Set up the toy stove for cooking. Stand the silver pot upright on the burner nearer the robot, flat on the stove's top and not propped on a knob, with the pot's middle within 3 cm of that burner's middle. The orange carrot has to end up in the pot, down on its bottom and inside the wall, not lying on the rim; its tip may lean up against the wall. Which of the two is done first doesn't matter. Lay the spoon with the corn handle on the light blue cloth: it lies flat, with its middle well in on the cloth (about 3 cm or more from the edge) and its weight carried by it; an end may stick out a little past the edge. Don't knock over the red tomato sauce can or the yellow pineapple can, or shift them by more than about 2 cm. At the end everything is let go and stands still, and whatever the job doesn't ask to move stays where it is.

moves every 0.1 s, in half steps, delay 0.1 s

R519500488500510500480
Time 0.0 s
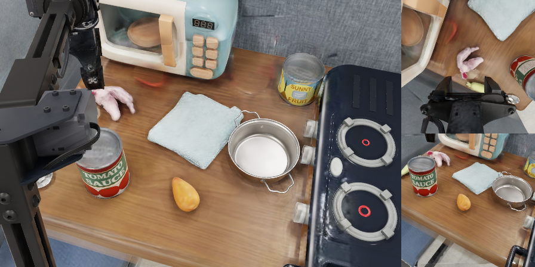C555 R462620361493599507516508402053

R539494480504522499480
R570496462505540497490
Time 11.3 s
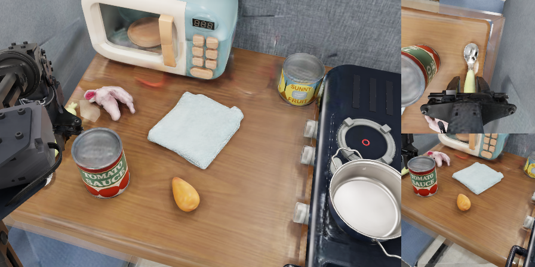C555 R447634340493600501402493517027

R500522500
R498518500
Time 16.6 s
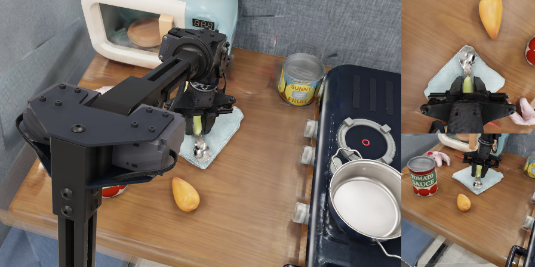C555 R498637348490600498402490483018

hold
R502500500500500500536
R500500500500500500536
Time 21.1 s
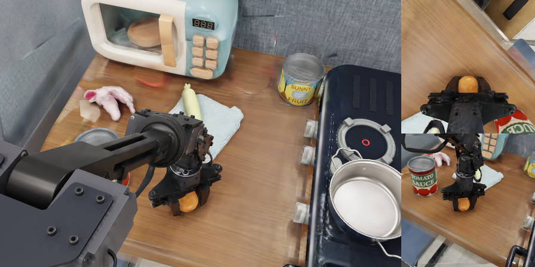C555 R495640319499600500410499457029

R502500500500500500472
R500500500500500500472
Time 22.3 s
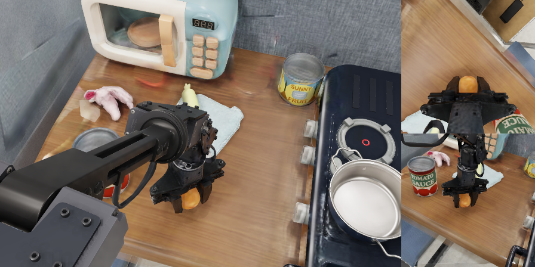C555 R496634317497600498410497457028

R582424483
R595424480
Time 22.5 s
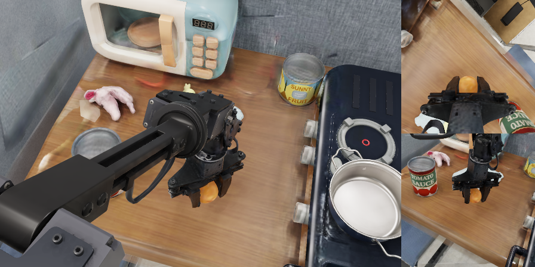C555 R503628316497600498410496456028

R599426479
R601432478
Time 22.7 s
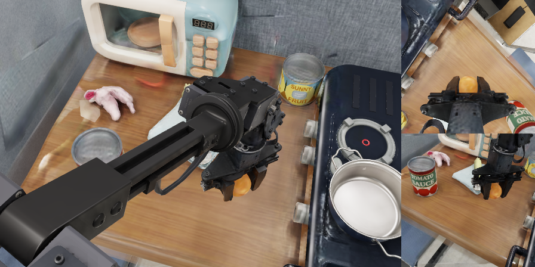C555 R513620315497600500410497456028

R602438476
R602452476
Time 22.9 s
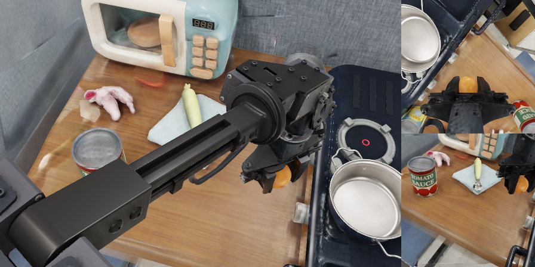C555 R524612313498600501410499456028

R604462474
R591484477
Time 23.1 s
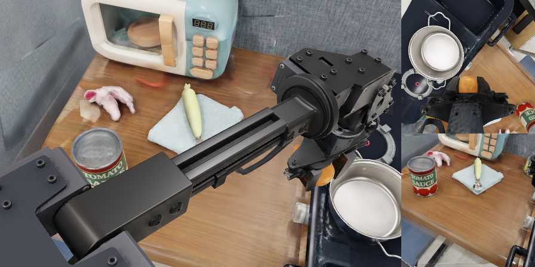C555 R535608311498600502410499456028

R576502480
R548530486
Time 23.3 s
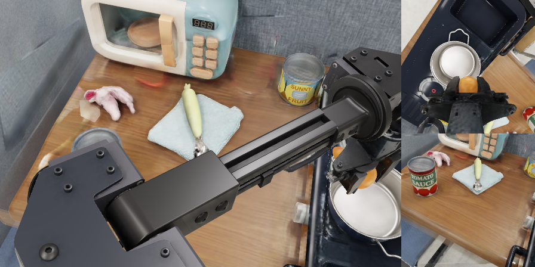C555 R544607309499600502410500457028

R531548489
R513556495
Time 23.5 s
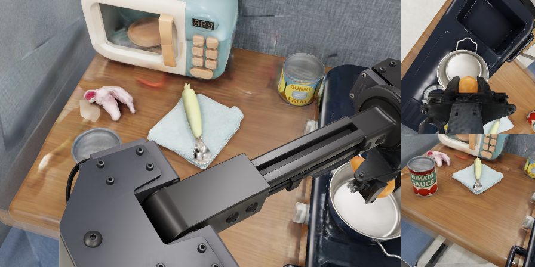C555 R548610308498600502410499457028

R505558497
R499546496
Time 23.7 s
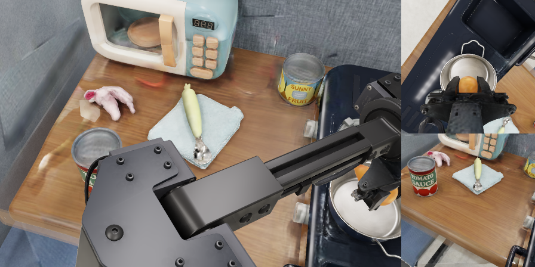C555 R550615308499600502410500457028

R499532496
R499516496
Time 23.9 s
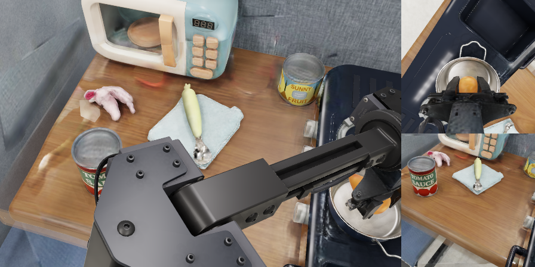C555 R550620308498600502410499457028

R498506498
hold
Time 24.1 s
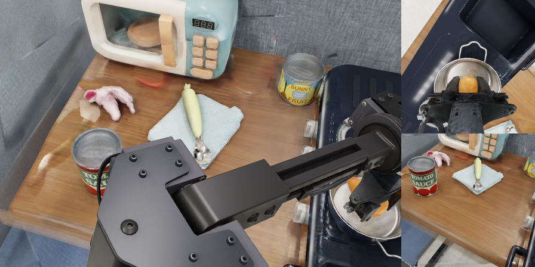C555 R550621308498600502410499457028

hold
R500500498498500500514
R498500498498500500514
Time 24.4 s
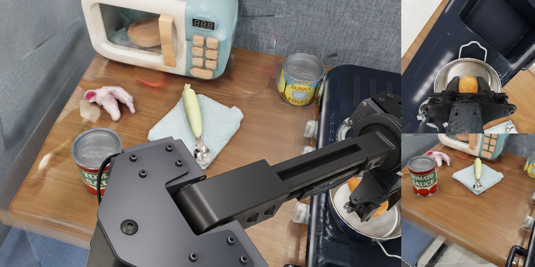C555 R550621308498600501410499457029

R500498498500500500511
hold
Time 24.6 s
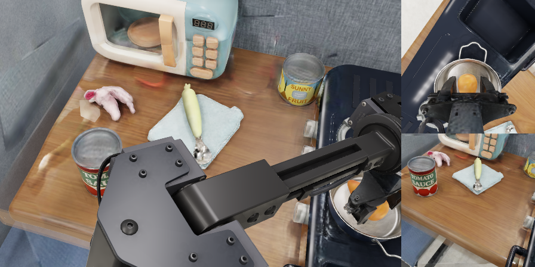C555 R550621308498600501410499457040

R500480502
R498460502
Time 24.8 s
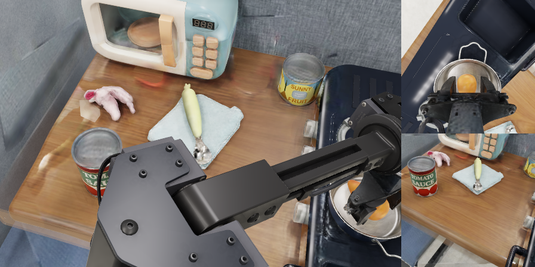C555 R550621308498600501410499457041

R494444501
R495434505
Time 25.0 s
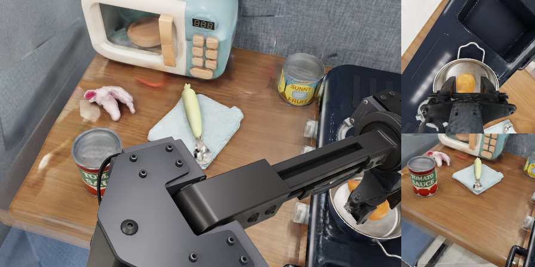C555 R549619307496600500410496457041

R474440517
R451452528
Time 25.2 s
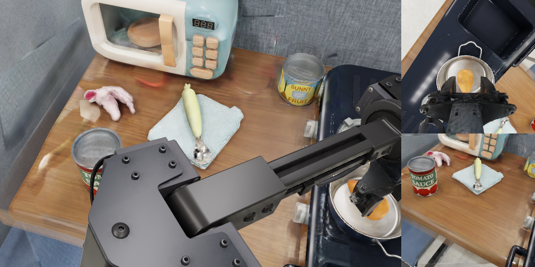C555 R549613307496600500409497458041

R423462542
R402466552
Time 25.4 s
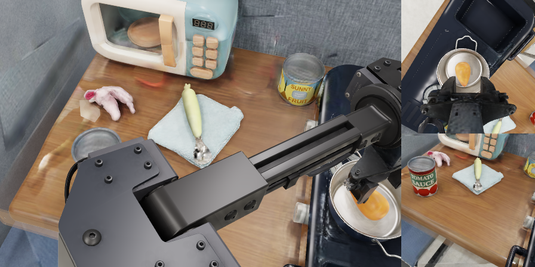C555 R545609310498600501409499459041

R403476550
R410484543
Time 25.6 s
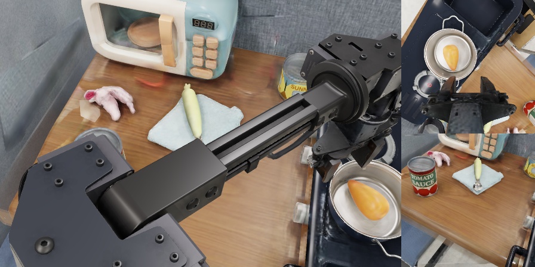C555 R536606315499600501409499459041

R429500531
R447510525
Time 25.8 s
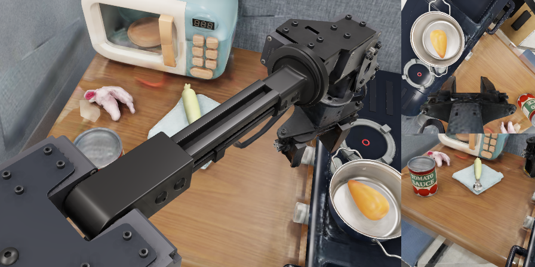C555 R528606319498600499409498459041

R470492516
R484470509
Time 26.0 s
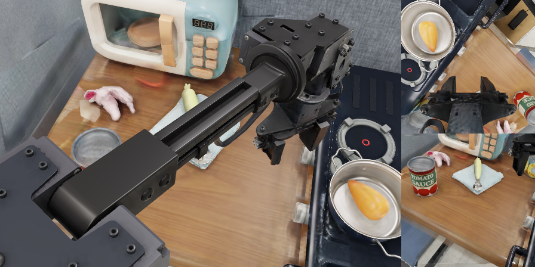C555 R524607320497600498409497458041

R490472506
R493484505
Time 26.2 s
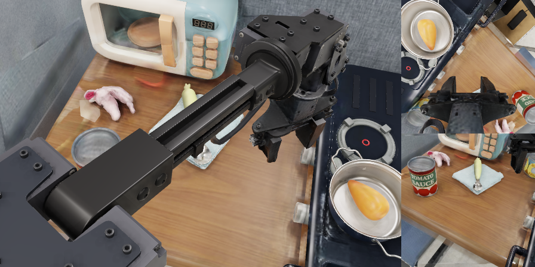C555 R523606320497600498409497458041

R491490504
R491490504
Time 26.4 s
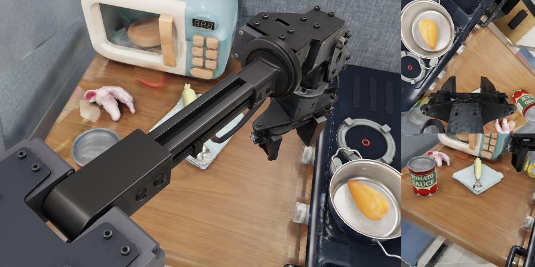C555 R524606320498600499409497458041

R490488506
R490488506
R493492505
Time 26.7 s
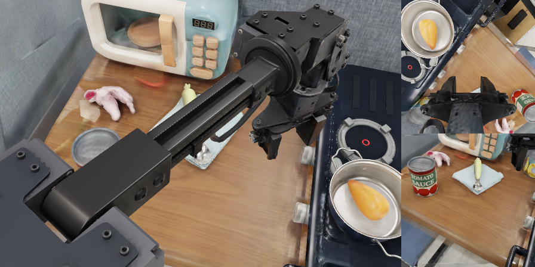C555 R523605320498600499409497458041

R496496501
hold
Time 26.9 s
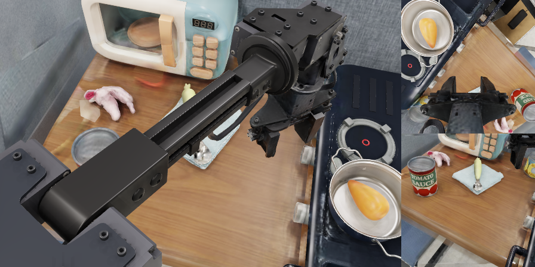C555 R523604320498600499409498458041

hold
hold
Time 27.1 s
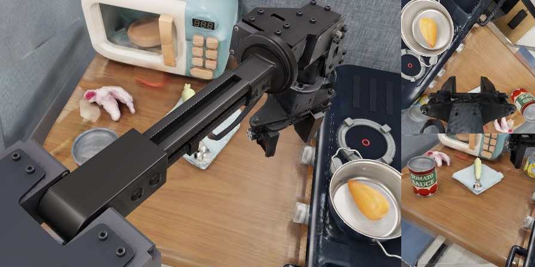C555 R523604321498600499410498457041

hold
hold
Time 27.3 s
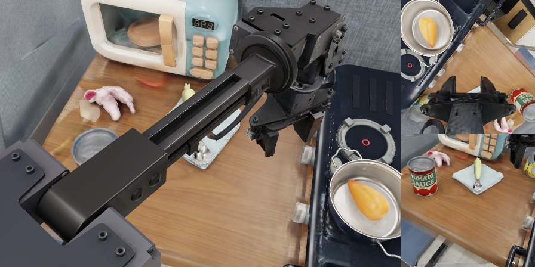C555 R523604321498600499410498457041

hold
hold
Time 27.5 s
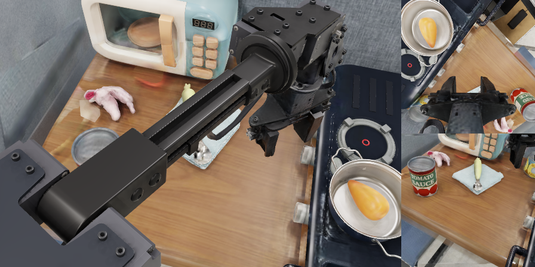C555 R523604321498600499410498457041

hold
hold
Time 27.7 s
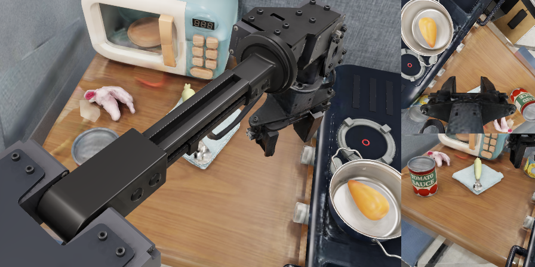C555 R523604321498600499410498457041

hold
hold
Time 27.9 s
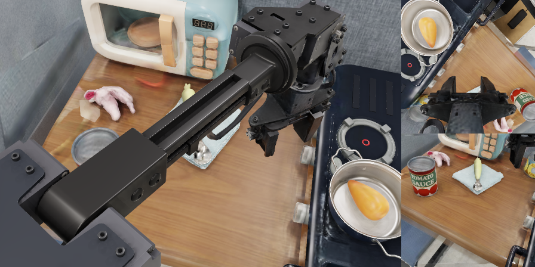C555 R523604321498600499410498457041

hold
hold
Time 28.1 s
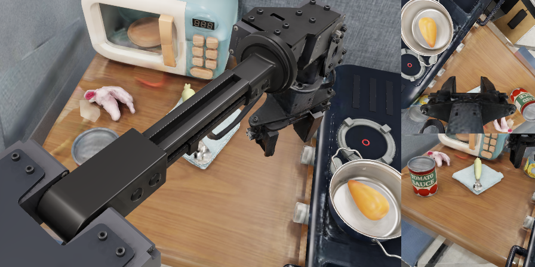C555 R522604321498600499410498457041

done
